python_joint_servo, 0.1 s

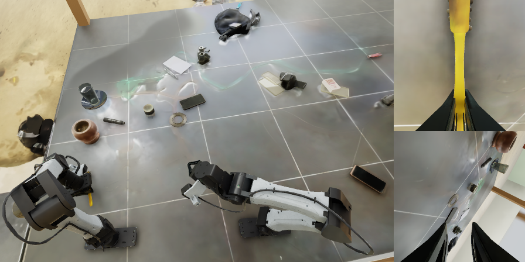R joints 65 63 46 -22 22 -95, 199 -39 303, 65 50 -57, 20 62 76, 30. L joints 36 94 52 -55 5 16, 196 432 125, -5 -15 -99, 34 -93 12, 10. Camera -121 -50 1047, 54 -2 -84, -7 -100 -2
right.servo_j([1.135, 1.091, 0.806, -0.384, 0.390, -1.666])
right.gripper.move(0.030)
left.servo_j([0.624, 1.643, 0.907, -0.961, 0.090, 0.282])
left.gripper.move(0.010)

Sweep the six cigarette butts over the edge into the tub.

left.servo_j([0.713, 1.690, 0.948, -0.948, 0.084, 0.360])
left.gripper.move(0.000)
